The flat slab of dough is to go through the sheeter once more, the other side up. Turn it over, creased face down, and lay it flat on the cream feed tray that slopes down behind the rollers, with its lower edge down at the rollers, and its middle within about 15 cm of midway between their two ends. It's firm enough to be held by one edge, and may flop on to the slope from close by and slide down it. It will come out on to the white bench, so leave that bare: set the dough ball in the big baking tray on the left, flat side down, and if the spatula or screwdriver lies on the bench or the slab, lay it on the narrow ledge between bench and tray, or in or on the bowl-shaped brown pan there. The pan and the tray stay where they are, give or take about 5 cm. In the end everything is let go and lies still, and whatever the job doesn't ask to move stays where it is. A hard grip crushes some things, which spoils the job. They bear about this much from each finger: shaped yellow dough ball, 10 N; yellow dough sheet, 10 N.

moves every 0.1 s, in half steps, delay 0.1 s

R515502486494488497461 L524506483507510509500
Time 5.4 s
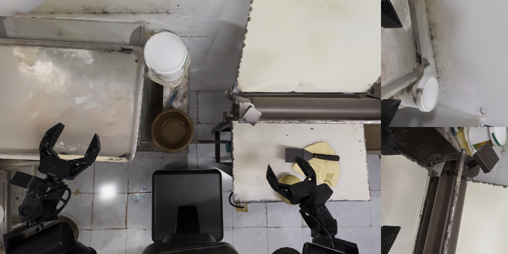C584 R585692240480558579597499526103e576649108 L421657269528526592595503470104e427680142

R529506471489478491461 L551514468512522517500
R534506476491484489467e560448494 L543532469503518510500e493450412
R531506475489482491483e562440495 L541532467503516510500e481440418
R534510464487474489500 L552530460506522519500
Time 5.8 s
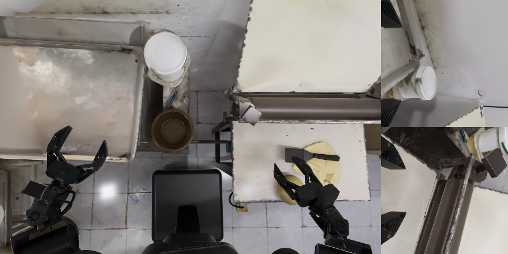C584 R589693235471564571592497540065e584643108 L429656264538520590590517459104e427673130

R531508475491484491500 L543532467501518512500
R531508475489484491500 L543528469503518512500e475448452
R533506468487476489500e545456509 L552522464510524517500e465438451
R532504476491482491500e535462506 L543528469503520514500
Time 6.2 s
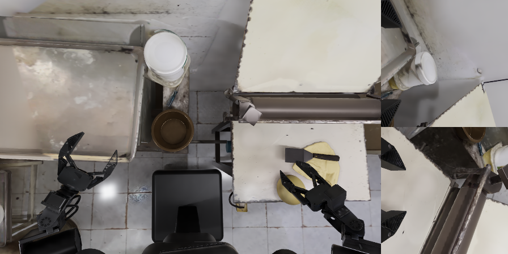C584 R595694229465572561584495554065e592636109 L439660257549519585579532448104e424664120

R531506473489482491500 L543528469503518512500
R535506466487476489500 L554520464510522517500e465452476
R530506477491484493500 L541520471507516511500e454450481
R530506477491484493500 L545528467505520513500
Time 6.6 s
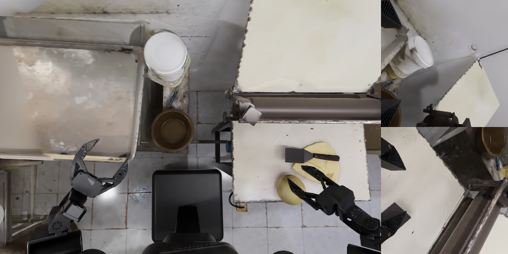C584 R601695223462577551576494565065e599629111 L448663252557519580569542441104e419656115

R535508468489476489500 L554526464510524517500
R530506477491482491500 L541518473507516509500
R528508477491484493500 L541520473509516509500e474482501
R533510470489478491500 L553524466514522515500e468484505
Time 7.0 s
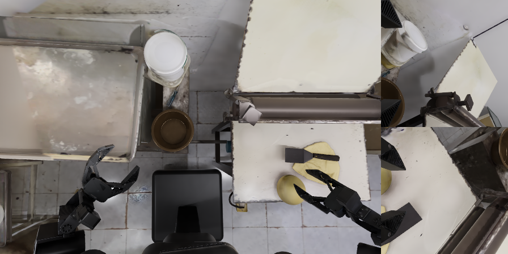C584 R606696218460583539565495576065e603626113 L457666246565519573555554437104e415653114

R530508479491484493500 L541524473507518509500
R528508481493484493500 L540522476509516507500
R533514472491478489500 L551524470515520512500
R528512479493486493500 L538518480511516509500
